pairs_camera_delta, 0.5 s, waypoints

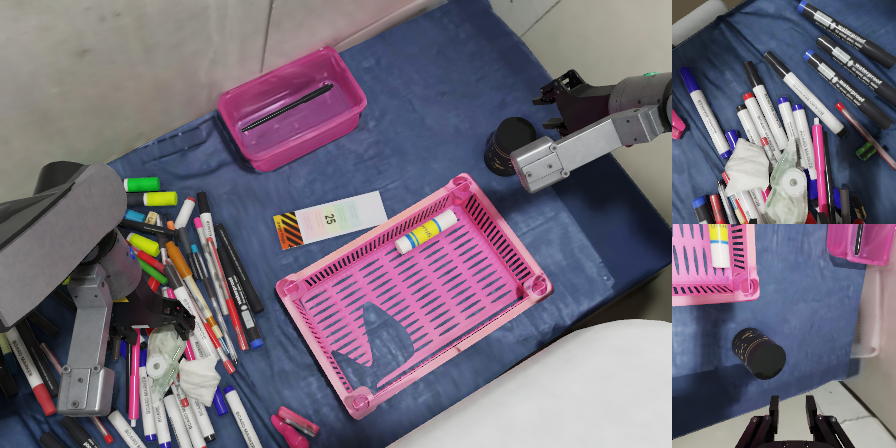R 261 -138 834, -28 -13 95, -44 -86 -24, 25. L -220 134 834, 9 55 83, -100 5 8, 58. Camera 900, 0 -35 -94

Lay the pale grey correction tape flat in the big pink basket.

R: position x=+0 y=+0 z=+0 grip=-1 | L: position x=+3 y=+18 z=+27 rotation rx=+0.7 ry=+0.2 rz=-0.1 grip=-1
